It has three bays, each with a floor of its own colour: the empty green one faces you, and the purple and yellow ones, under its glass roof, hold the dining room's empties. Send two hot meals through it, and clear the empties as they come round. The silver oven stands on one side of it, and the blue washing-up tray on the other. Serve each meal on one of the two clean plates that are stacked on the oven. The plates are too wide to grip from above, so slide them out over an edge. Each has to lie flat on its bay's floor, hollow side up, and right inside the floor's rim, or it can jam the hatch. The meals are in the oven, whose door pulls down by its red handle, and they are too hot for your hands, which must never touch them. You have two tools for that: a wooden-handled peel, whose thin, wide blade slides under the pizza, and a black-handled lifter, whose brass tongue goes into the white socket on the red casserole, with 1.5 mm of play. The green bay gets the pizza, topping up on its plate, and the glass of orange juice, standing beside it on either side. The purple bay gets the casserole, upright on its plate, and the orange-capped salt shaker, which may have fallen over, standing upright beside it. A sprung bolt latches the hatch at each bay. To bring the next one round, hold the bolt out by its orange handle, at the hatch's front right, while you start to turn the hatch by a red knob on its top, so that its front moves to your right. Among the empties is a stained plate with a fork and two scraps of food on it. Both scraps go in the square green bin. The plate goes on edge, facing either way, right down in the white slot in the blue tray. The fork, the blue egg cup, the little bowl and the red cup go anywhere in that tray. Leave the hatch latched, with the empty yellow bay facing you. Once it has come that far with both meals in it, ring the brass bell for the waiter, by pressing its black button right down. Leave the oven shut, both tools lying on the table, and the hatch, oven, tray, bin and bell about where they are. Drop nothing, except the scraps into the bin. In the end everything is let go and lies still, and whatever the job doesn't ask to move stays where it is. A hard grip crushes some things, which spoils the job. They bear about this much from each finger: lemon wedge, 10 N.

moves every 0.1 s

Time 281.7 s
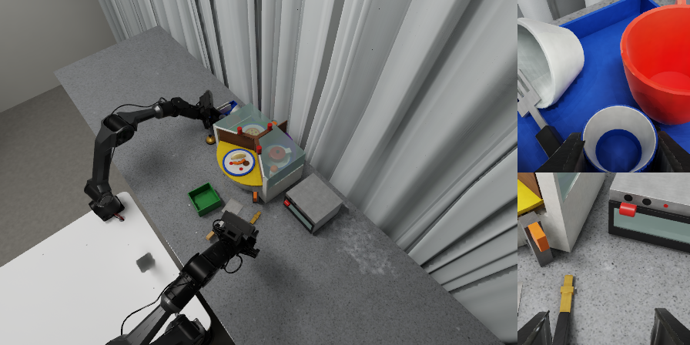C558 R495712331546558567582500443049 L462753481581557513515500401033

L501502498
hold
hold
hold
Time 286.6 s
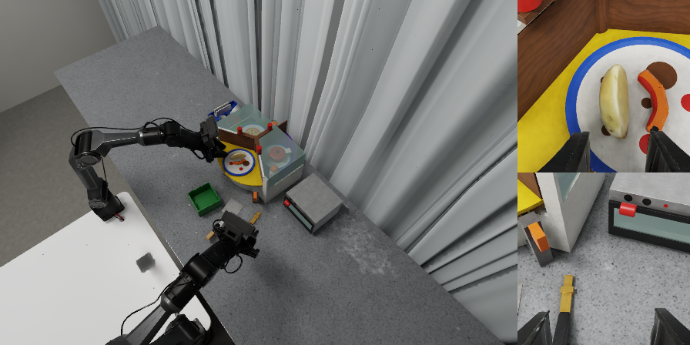C558 R495712331546558567582500443049 L472725416570570514526493404031

L515498501505501496500
L513498504506501496500
L511497505506501496500
L511497506506501496500
L511498506506501496500
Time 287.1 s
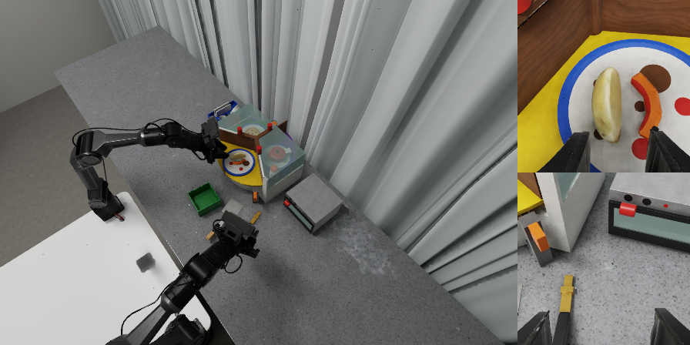C558 R495712331546558567582500443049 L473725415570570514526493404031

L511498506506501496500
L510497505505501496500
L508496503503501496500
L505496501502500497500
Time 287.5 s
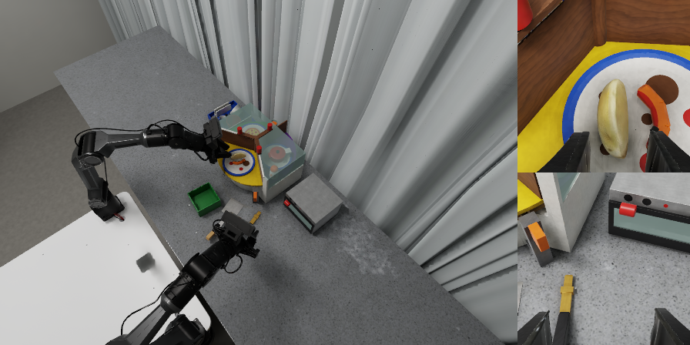C558 R495712331546558567582500443049 L475725417572568516525496403031

L502497500
L501498500
hold
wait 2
L506508502
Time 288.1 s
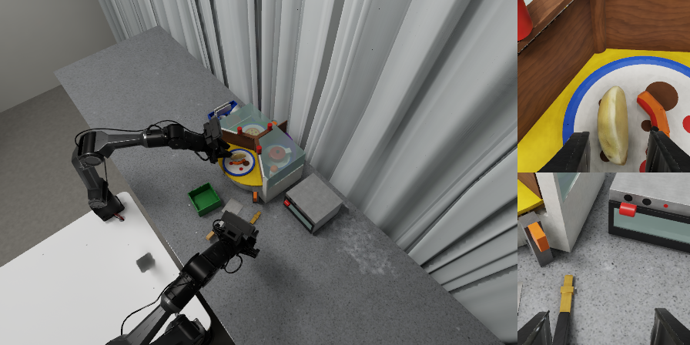C558 R495712331546558567582500443049 L475724417573567516525497403031

L512515503
L513515503
L512515503
L510511503
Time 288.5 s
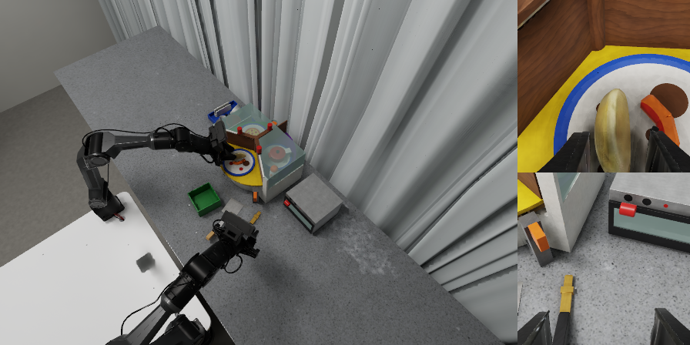C558 R495712331546558567582500443049 L479730417572567516525497403031

L509508503
L508506503
L507504503
L506503503
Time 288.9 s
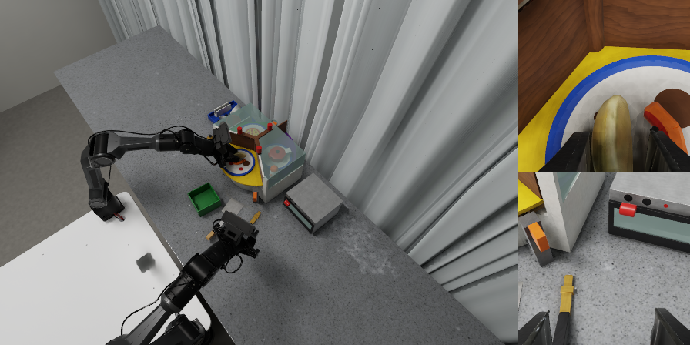C558 R495712331546558567582500443049 L482733418572567516525497403031

L504502502
L503502502
L503503502
L502503502
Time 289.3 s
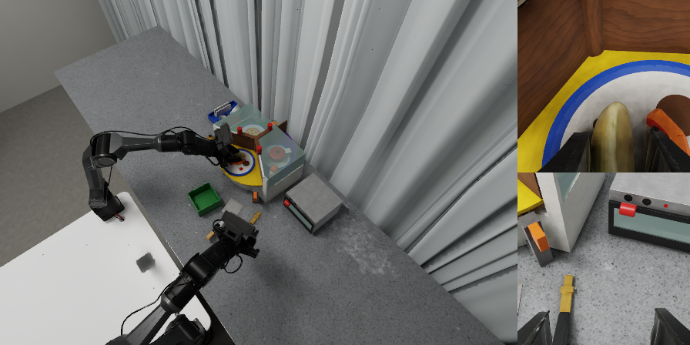C558 R495712331546558567582500443049 L483734418573567516525497403031

L500502502
L499502501
L499502501
L499502501
L498502501
L498501501
L499501501500500501483
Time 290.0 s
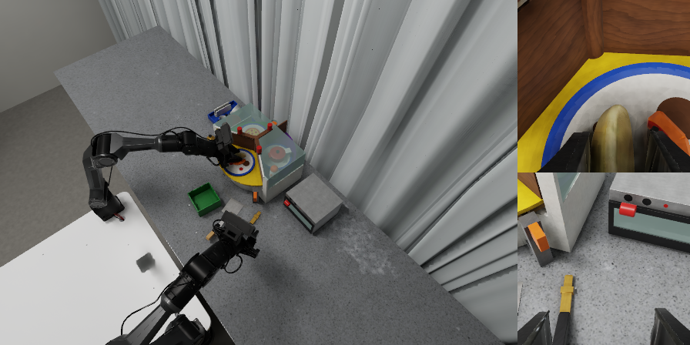C558 R495712331546558567582500443049 L484735418573566516525497403027

L499501501500500501483
L499501500500500500491
hold
hold
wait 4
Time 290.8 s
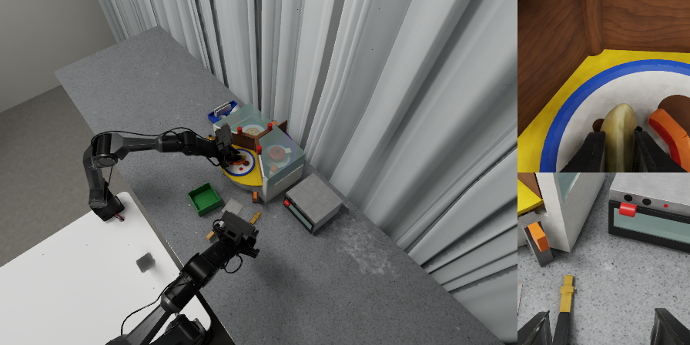C558 R495712331546558567582500443049 L484735418573567516525497403016

hold
L499488500
L498478500
L490474490501506502500
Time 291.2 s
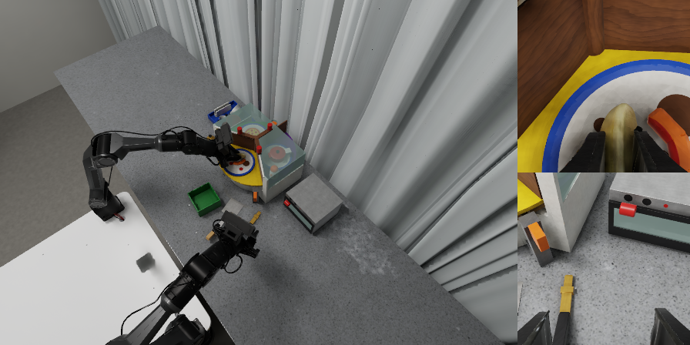C558 R495712331546558567582500443049 L483734418572568516524498403016

L483472480502512502500
L476479470502517502500
L473488466502519503500
L479496472501515503500
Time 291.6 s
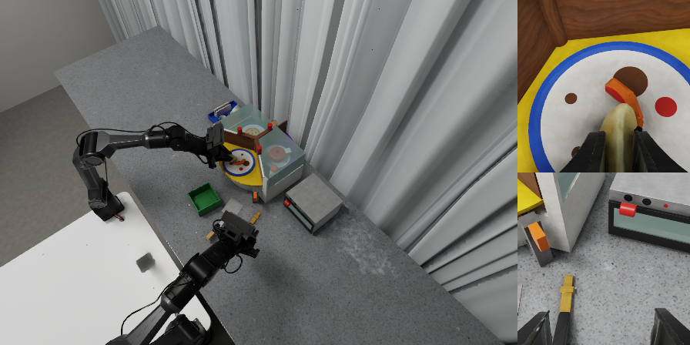C558 R495712331546558567582500443049 L475728411571570507508501400016

L479502470500515504500
L477506467499515504500
L478508468499515504500
L478511466498515505500
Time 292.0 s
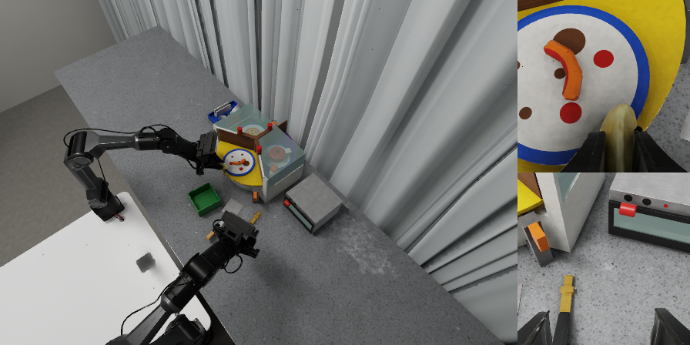C558 R495712331546558567582500443049 L467729402568573497492503400016

L477515466497516505500
L478516467497515506500
L478520467496516506500
L478524467495516507500
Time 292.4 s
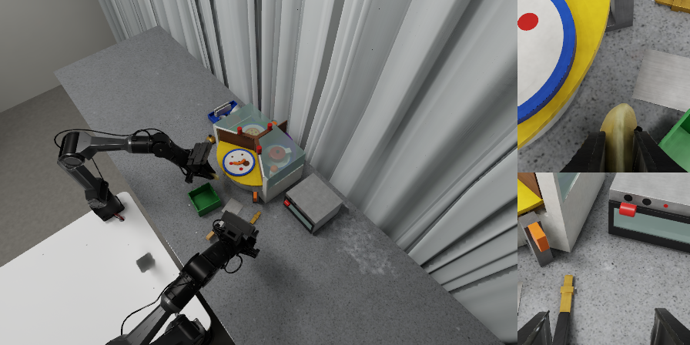C558 R495712331546558567582500443049 L460734393563576486476502403016

L479525468495516507500
L483527472494514507500
L486525476494511506500
L489524479494509506500
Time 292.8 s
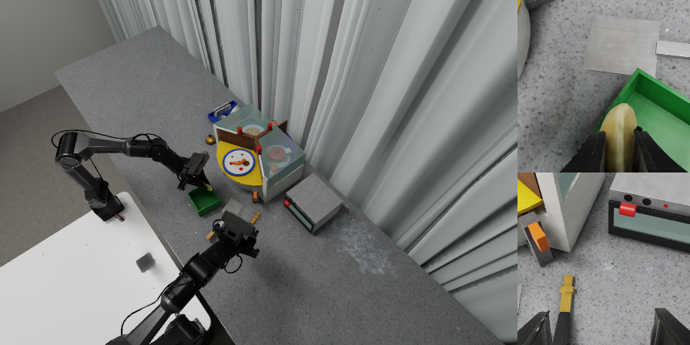C558 R495712331546558567582500443049 L454741387556579477462499407016

L490521481494507505500
L493516483494506504500
L497515487495503503500
L500513491495501501500
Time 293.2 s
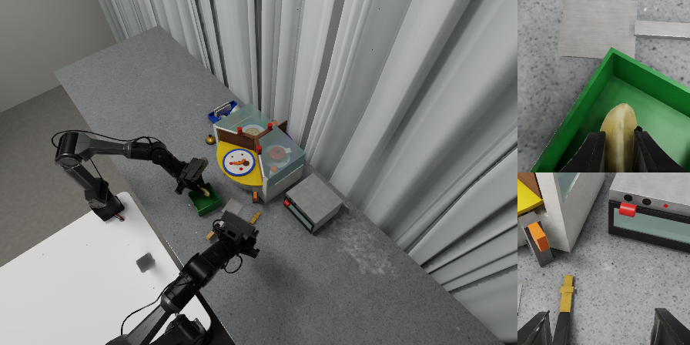C558 R495712331546558567582500443049 L452746385553580473457498410016

L502513493496500501500
L502513493496500500500
L502514494496500501500
L502515494496500501500
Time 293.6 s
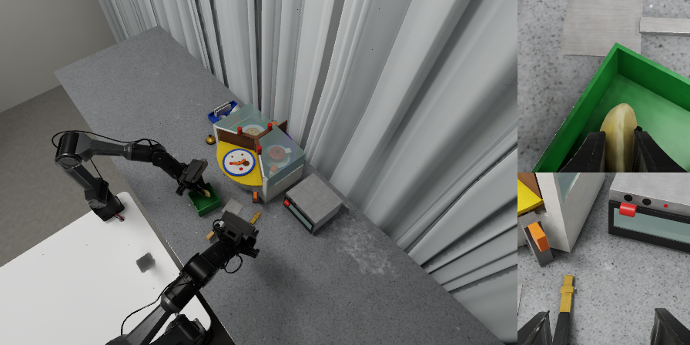C558 R495712331546558567582500443049 L452748385556579475457501409016

L502513493496500502500
L501511493496500502500
L501510492495500503500
L500510492495501504500
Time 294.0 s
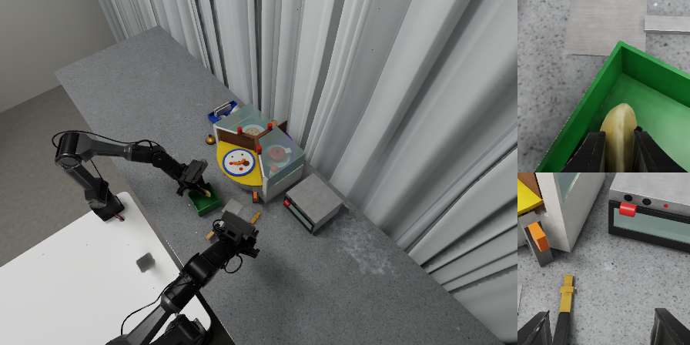C558 R495712331546558567582500443049 L452748386557578475458503410016

L500509491494501504500
L500509492494500504500
L500507493495500503500
L500505495497501502500
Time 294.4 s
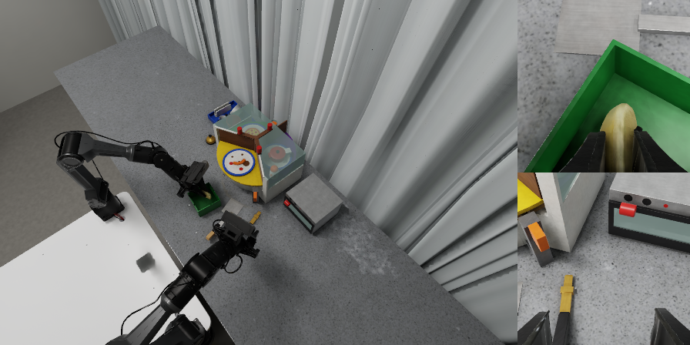C558 R495712331546558567582500443049 L452750384556579473458498409016

L500502496
L500500498
L500499499
hold
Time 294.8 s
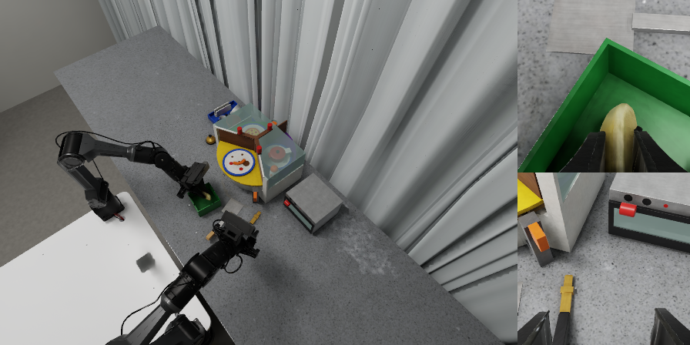C558 R495712331546558567582500443049 L452751384554579471457497410016

L500499500500500500516
L500499500500500500516
L500500500500500500509
hold
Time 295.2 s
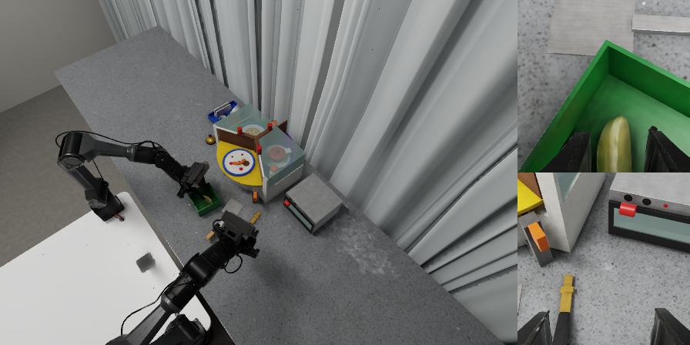C558 R495712331546558567582500443049 L452751384555579471457497410030

hold
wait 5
L502482502500498500500
L504463504501497499500
L512455513501490499493
